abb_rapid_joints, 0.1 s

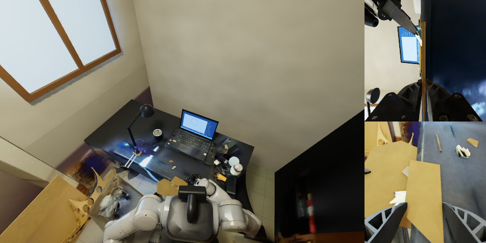R joints -94 -50 48 -126 6 47 24, 250 24 10, 25 64 -73, 93 -36 0, 56. L joints 118 -41 -26 -91 41 35 74, 163 154 -10, 96 -28 -1, -1 0 -100, 2. Camera -103 49 1240, 64 1 -77, 4 -100 2
T_ROB_R: MoveAbsJ [-94.1,-50.1,48.2,-126.1,6.2,46.5,23.8], vmax, fine, tool0;
T_ROB_R: g_MoveTo 55.8;
T_ROB_L: MoveAbsJ [118.0,-41.2,-25.7,-91.5,41.2,35.2,73.9], vmax, fine, tool0;
T_ROB_L: g_MoveTo 2.5;

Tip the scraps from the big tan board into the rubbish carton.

T_ROB_R: MoveAbsJ [-90.7,-50.1,49.9,-125.5,7.7,48.5,26.6], vmax, fine, tool0;
T_ROB_R: g_MoveTo 40.8;
T_ROB_L: MoveAbsJ [118.0,-41.2,-25.7,-91.5,41.2,35.2,74.0], vmax, fine, tool0;
T_ROB_L: g_MoveTo 0.0;
